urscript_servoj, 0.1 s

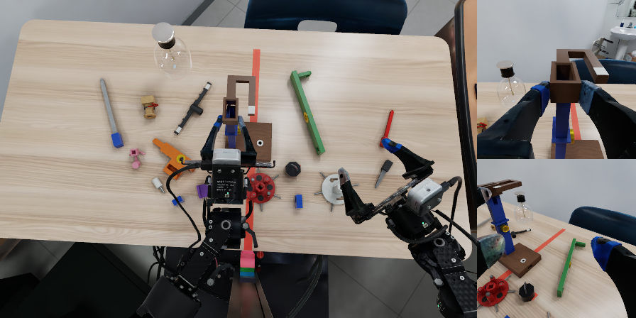R joints -26 52 -7 89 32 26 37, 277 -200 230, 81 58 -1, 58 -81 -1, 92. L joints 9 -2 32 92 2 33 -12, 335 44 231, 100 2 6, 2 -100 -1, 28. Camera 143 19 762, 22 1 -98, 6 -100 0
servoj([-0.4601, 0.9121, -0.1159, 1.5603, 0.5642, 0.4473, 0.6524]) # right
rq_move(1) # right
servoj([0.1574, -0.0266, 0.5514, 1.6053, 0.0294, 0.5763, -0.2121]) # left
rq_move(178) # left

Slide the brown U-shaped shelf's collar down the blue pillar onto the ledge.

rq_move(0) # right
servoj([0.1528, -0.0247, 0.5395, 1.5507, -0.0101, 0.5549, -0.2153]) # left
rq_move(255) # left
